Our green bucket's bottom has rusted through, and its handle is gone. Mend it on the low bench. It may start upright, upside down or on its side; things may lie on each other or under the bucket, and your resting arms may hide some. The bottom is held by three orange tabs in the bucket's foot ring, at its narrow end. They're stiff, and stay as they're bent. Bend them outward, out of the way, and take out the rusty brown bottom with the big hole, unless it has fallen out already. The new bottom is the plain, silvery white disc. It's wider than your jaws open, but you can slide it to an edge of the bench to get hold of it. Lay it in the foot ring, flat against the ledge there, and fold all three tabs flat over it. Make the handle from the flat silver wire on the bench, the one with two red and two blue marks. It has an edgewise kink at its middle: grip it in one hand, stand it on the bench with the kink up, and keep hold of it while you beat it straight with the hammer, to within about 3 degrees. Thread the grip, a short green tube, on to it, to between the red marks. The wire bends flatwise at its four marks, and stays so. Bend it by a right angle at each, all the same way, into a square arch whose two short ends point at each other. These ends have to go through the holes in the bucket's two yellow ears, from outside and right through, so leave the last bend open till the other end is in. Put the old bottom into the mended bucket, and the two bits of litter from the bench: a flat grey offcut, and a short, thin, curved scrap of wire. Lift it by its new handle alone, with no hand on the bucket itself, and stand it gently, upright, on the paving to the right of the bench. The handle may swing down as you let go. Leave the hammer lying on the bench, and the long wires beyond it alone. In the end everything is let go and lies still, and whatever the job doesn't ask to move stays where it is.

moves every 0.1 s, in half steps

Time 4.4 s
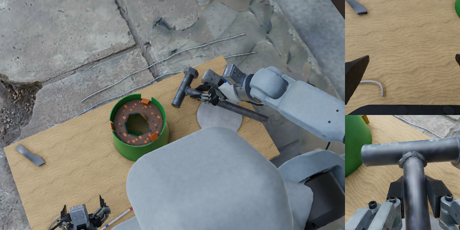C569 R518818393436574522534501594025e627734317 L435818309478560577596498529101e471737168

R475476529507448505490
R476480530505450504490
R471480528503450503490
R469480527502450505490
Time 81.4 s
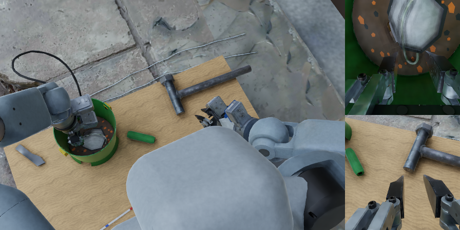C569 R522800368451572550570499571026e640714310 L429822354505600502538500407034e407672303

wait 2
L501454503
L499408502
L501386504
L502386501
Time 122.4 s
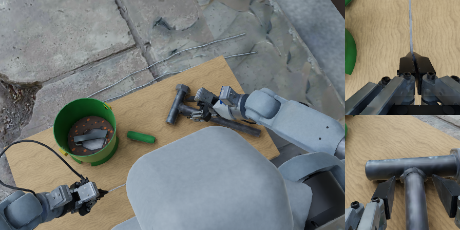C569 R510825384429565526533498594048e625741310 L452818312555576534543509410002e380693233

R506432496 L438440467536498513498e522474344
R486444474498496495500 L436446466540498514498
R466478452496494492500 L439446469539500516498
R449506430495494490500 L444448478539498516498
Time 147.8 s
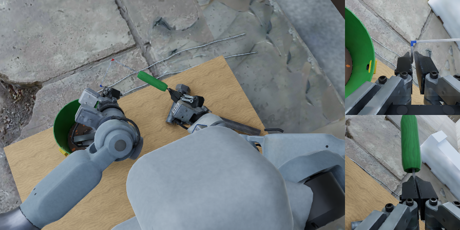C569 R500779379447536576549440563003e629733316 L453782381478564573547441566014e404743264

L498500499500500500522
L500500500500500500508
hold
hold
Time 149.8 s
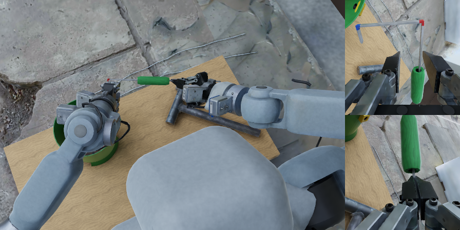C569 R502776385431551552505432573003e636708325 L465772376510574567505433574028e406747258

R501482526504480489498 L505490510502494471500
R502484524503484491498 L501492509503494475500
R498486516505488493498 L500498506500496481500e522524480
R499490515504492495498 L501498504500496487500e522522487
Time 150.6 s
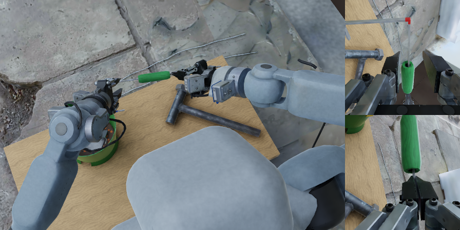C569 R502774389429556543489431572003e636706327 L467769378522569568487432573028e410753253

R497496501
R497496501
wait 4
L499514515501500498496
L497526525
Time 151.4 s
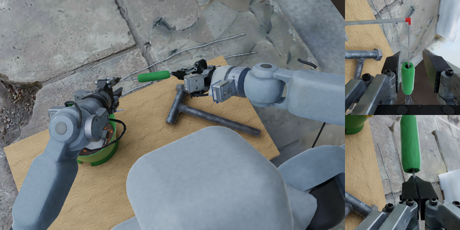C569 R502773389429556543489431571003e636706327 L467770380523569569487432572027e411754253

L496532524499500496500
L498528518
L496518511
L498512510500500500490
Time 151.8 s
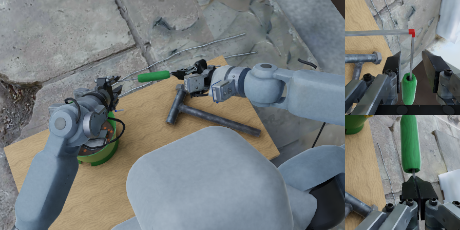C569 R502773389429555543489431571003e636706327 L466774383524568569486432572025e413755253

L500512511500500500490
L498514510500500500492
L498514510
L499516508
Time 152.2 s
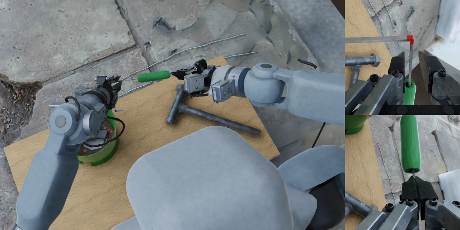C569 R502773389429555543489431571003e636706327 L466776385524568570486431572018e413755254

L501516509
L502512507
L501506503500500500482
L499502502500500500482
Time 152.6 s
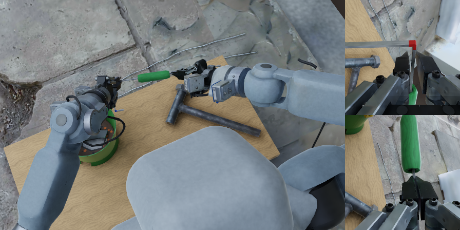C569 R502773389429555543489431571003e636706327 L466778387524568569486432572006e414756254

L500502500499500502490
hold
hold
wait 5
R500500500500500500528
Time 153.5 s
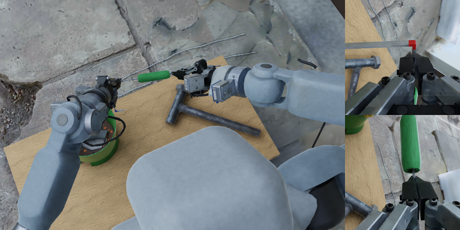C569 R502773389429555543489431571005e636706327 L466778387524568569487432572003e414755254

R500500500500500500528
R500500500500500500523
R501500498500500500507
hold
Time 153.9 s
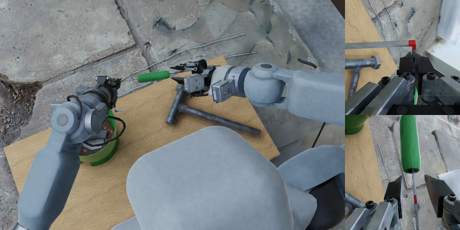C569 R502773389429555543489431571029e636704327 L465778387524568569487432572003e414755254

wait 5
R503472474
R507442445
R520454456508508503500 L472478490507500511498
R534484476515516505500 L444454478513498524498
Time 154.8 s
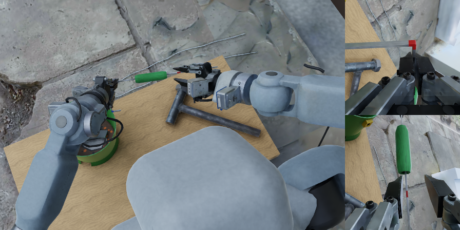C569 R504764384429552547492428569029e639696324 L463777386522568570488430571003e412755253

R540518483513520505500 L434442472514498531498
R538528484511520504500 L440440472515500529498
R532534488509520505500 L449448475512500526498
R524538492507518505500 L457456478511498523498e481484470
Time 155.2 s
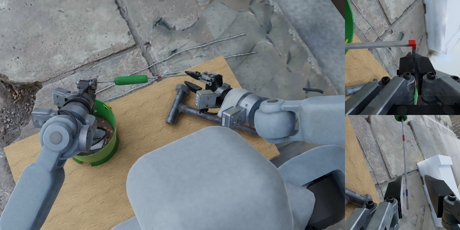C569 R512768382436542564507420560029e640694323 L449765380505563577505422563003e404748246

R515532493503512503500 L470466483509500516498e490492475
R512524496502508501500 L480480484505500508498
R507514498 L488490493
R503510497 L496496499
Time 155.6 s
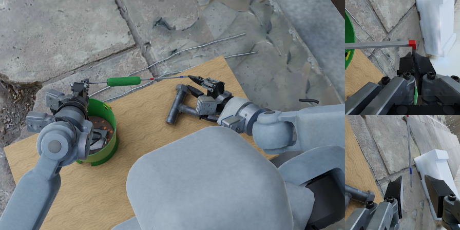C569 R513771381438541567511420558029e639698323 L445762378502561579509421560003e402747243

R502504501
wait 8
R493510512
R490516522
R492514527
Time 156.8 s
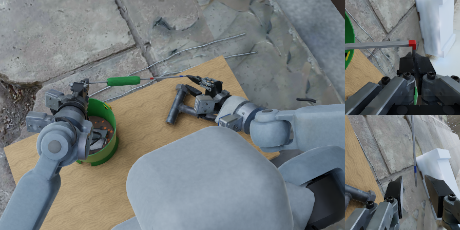C569 R512774383439541567511420559029e639702323 L445762378501561580509421560003e402747243

R493510525500498500500
R495504515
R497500514502500501487
R493502512501500503487
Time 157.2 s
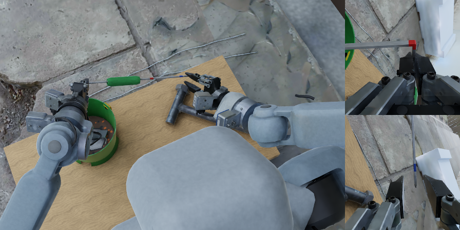C569 R512776386438542567510420559023e638704324 L445762378501561580509421560003e402747243

R493506512499500502490
R495506513
R493504514
R494500511
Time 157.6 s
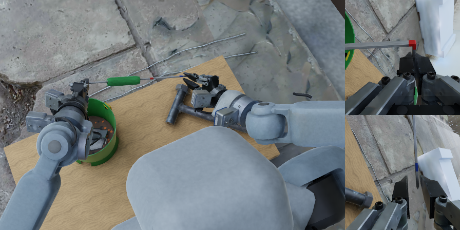C569 R511778389438542567510420560017e637707324 L445762378501561580509421560003e402747243

R498498506502500501483
R499496504502500501483
R499498502500500500491
hold
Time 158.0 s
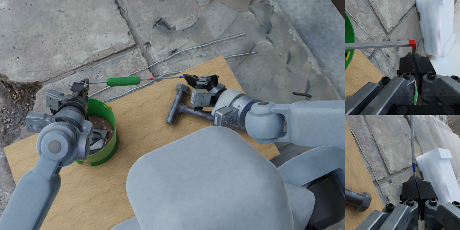C569 R510778389438541567510420559002e637708324 L445762378501561580509421560003e402747243

hold
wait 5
R498500499495510513499 L501500498501498498498
R498500499490518526499 L499502497502496494498
R495504496487520529498 L499506496503494492498
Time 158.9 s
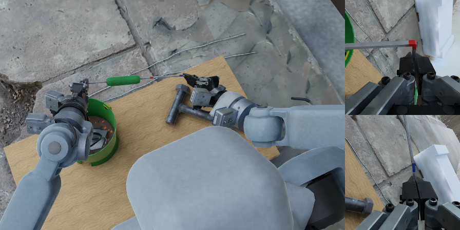C569 R510777389439537570525425561002e636711323 L445762378501560580506420559003e403747242

R496506494487520529498 L499508496503494492498
R496504494487520531499 L501506496503496492498
R496506494487520531499 L502506494503496492498
R495504496487520531499 L502504494503494492498
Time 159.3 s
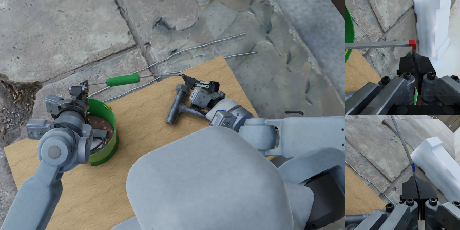C569 R510778389443531576550439562002e635719320 L445763377501558582500418558003e404749239

R495504496487520531498 L502506494503494492498
R495502496487520531498 L503506497503494492498
R495504496487520531498 L501506496503494492498
R493502495487522529498 L501506496503496492498
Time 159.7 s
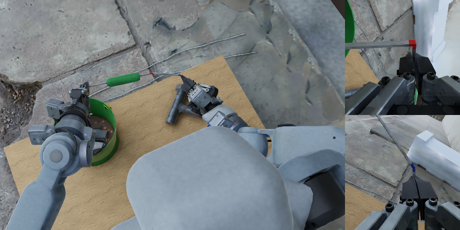C569 R509779388447527581568456559002e632726317 L445763377500556583494417556003e406751237

R493502495487522531498e479558465 L501506496503496492498
R493502495487520531498 L504506495503494492498e527522484
R495502496487522531498 L504508495503494492498e531524486
R492500497487522531498 L504508495503496492498
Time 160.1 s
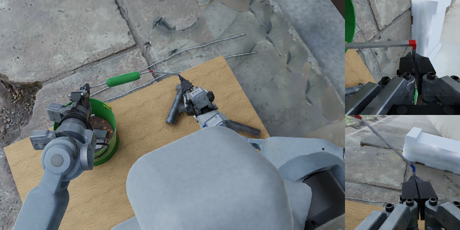C569 R507779388456524587585481549002e627739310 L445765376500554584487416553003e410754233

R492500497487520531498 L502506494503496492498
R492500497487520531498 L504506495503494492498
R492500497485522531498 L506506496503494492498
R491500497485522531499 L506506496503496492498e530522487
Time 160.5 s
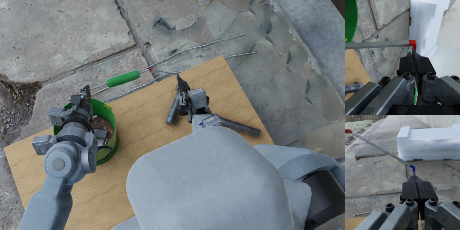C569 R506779387464524590593506535002e620748304 L445765375499552586481416551003e413756231

R491498497487522531498e458550457 L503504497503496492498e534524487
R491500497487522531499e457548455 L504506495501496492498
R492500497487522531498 L506506496503496492498
R492498499487522531498 L506506496503496492498
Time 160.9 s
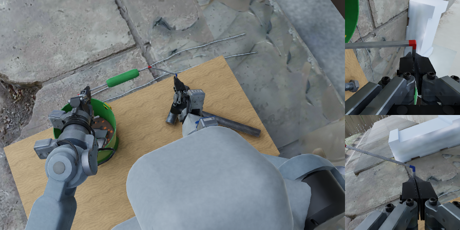C569 R503778387473525593593530519002e611757296 L445766375499550587475416548002e419759228

R492500499485522531498 L506508496503496492498
R490498498485522531498 L506506496503494492498e536520488
R490498498487522529498 L506506496503494492498e542522490
R492496499487522531498 L506506496503496492498
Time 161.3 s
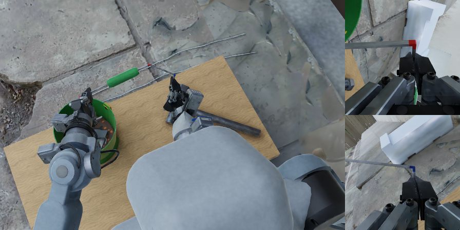C569 R501777386481530594586551501002e601764290 L446767374497548588469416545002e424762226

R492498499485522531498 L504506495503496492498
R496498501491512518498e463518474 L505502498
R498500499498504506499e485506482 Le513508500
L504500499e510506502
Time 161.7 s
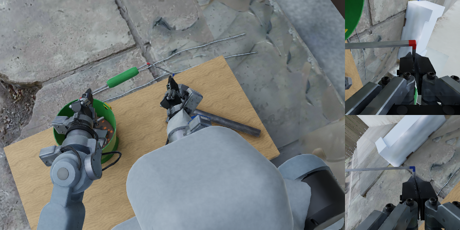C569 R500777386484533593580560492002e595767286 L446768374497547588466417544002e427764224

hold
hold
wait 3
R500502500500500500528
R500502500500500500528
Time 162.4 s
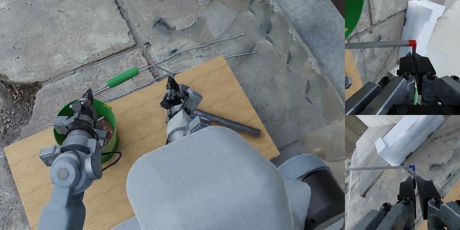C569 R500777386485533593580560492007e595767286 L446768374497547588466417544002e428764224

R500500500500500500523
R498498499500500500507
hold
hold
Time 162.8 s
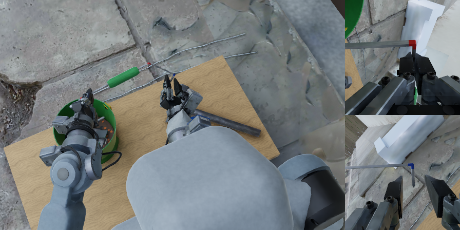C569 R500777386485533593580560492029e595768286 L446767374497547588466417544002e428764224

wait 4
R513478469
R526456439
R494480453492486510508 L475504480501492504498
R457510484487474519507 L452506463504482508498
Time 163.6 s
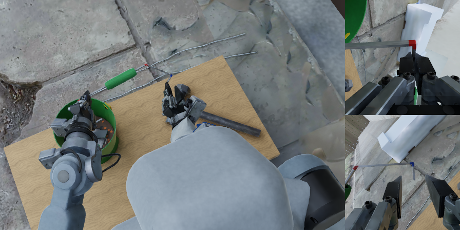C569 R501773378480535592578562493031e599765283 L444768373495547588466416543003e428763223

R449514507488474517512e526486518 L442504454505480510498e544502437
R447512511488474517508e519490519 L446506451505480510498e555506437
R445512510488472517512 L444506450505478508498
R447514513488472515509 L443506452505478508498
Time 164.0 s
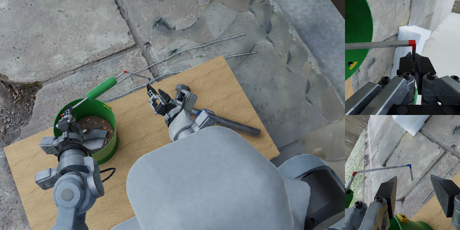C569 R487778378454541579569573503046e604763289 L431769362476542588467412533003e437763209

R442516513488472515513 L445506452505480508498e558498446
R441516515488472515509 L445508452505480508498e571500449
R440518514489472513512 L446510451505478508498
R439518516488472510508 L445508452505478510498
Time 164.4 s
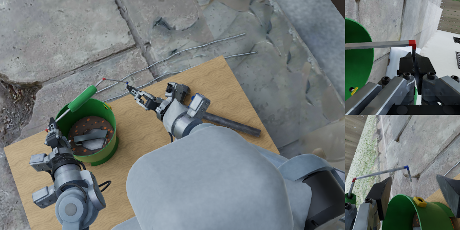C569 R473782379433542561559580509060e604762297 L419770353461536585469408525003e447762200

R443516516488476509512 L454508458504482508498e562496469
R453510519493480508509e476508532 L458508464504484506498e566500477
R466508513494484506506 L467508473503488503498
R477506511494490504500 L477506481501492504498
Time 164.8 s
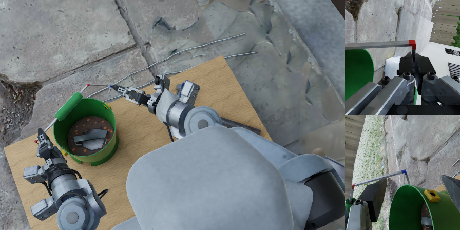C569 R463784380423542548553584512069e601763303 L412772347451532581470406520003e456761195

R490502509 L486500491
R498500506 L495500496e515502501
L496498499e512502502
hold
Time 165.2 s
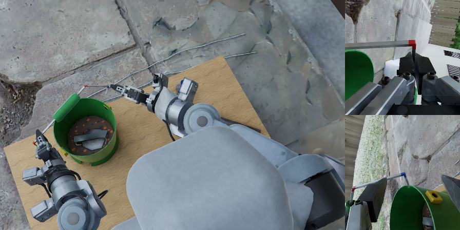C569 R463784381422542547553584512070e600763304 L411772346450532581471406519003e458761195

hold
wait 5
R490526509501502498500 L499522502
R482548515 L497540501500502500498
R481556512500504500500 L498548499498504499498
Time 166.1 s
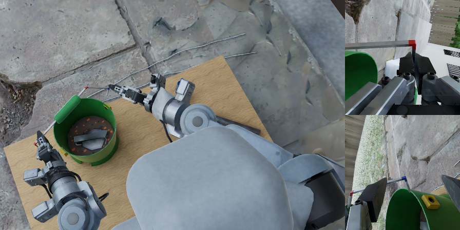C569 R460789383423541548553584512070e597764304 L411776347451531581471406519003e458761194

R490536509 L496528499
R492530505 L497522501
R491526507 L499520502498502499498
R489528507 L499522502
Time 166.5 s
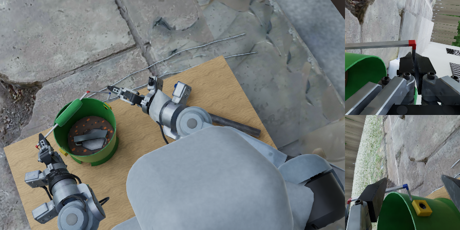C569 R459795385423541549552584511070e595765304 L411781347452532581472406520003e458761194

R492524505 L497516501
R494518504501502498500 L499514502
R494516504e488506493 L499512502e486496497
R493516502 L501510503501502498498e482496496
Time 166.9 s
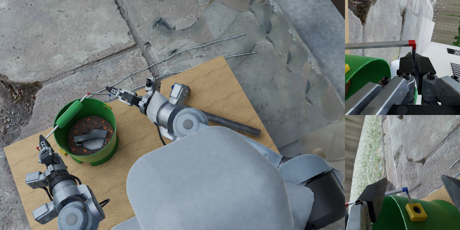C569 R457799386424542550553584511070e592766304 L410784347452533581471407521003e457761194

R497516503 L501510503
R498516506 L499510502
R497510503 L500508500
R498504499
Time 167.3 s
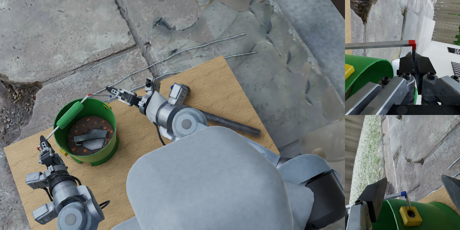C569 R457801387424542550553584511070e591767304 L410786347453533582471407521003e456760194

hold
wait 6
R501500503 L501498503502502501498
R504502506 L502498505
R507502509 L505500510
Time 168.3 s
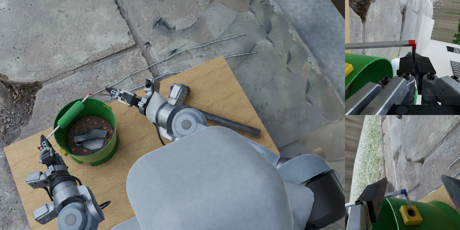C569 R456801386424542550553584511070e591767304 L410786347454532583471406520003e456760194

R511502510 L509500516
R512502513 L513498517
R511504510 L513498517
R511504510500502500500 L513498517
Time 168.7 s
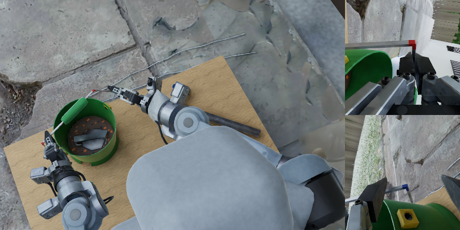C569 R458801388424541550553584511070e592766304 L413786351454532583472406520003e457762197

R511504510 L513500517e493506514
R511504510 L507500509e491502507
R511504510 L502498505
R504510499
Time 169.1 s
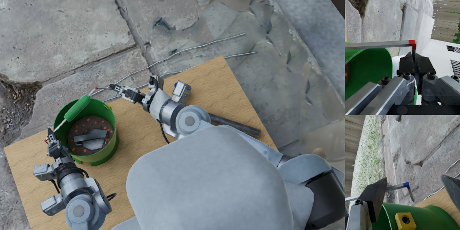C569 R459802389424541550553584511070e592766304 L415786352454532583472406520003e456763198

R499514491
R497512490
R495512485501498503500
R493514483
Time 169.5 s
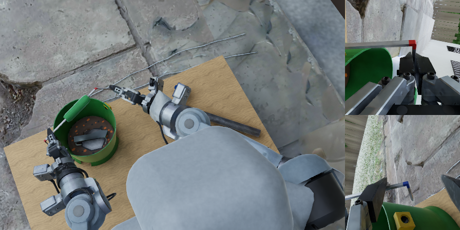C569 R459802389424539551552585512070e592767303 L414786352453532582472406521003e456763198

R494520481
R492516480499498502500
R492514480
R491516478
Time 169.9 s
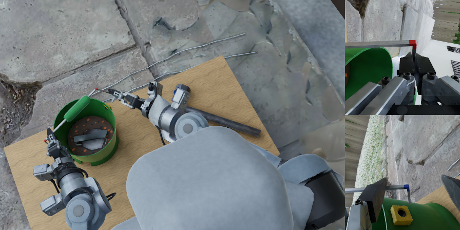C569 R458804387423538551551585513070e592767302 L414786352453532582472406521003e456763198

R493512483500498500500
R496510488
R499508491
R498508493
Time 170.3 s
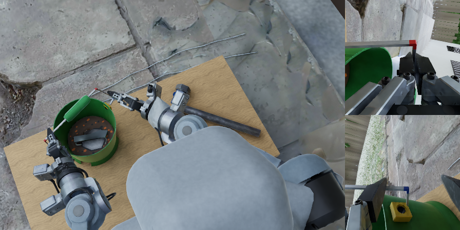C569 R457805385423538551550585513070e592767301 L414786352453532582472406521003e456763198

R498508493
R498508493
R498508493
R498508493
R498506493
R499504496
R499502497
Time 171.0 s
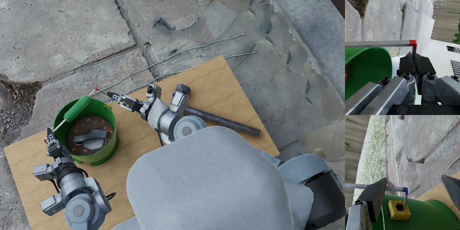C569 R457805385423538551551585513070e592767301 L414786352453532582472406521003e456763198

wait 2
R503498499 L502500501503502497498
R504494499501500496500 L502500501505504493498
R506490500504500495500 L500504500502502494498
R506486500504502495500
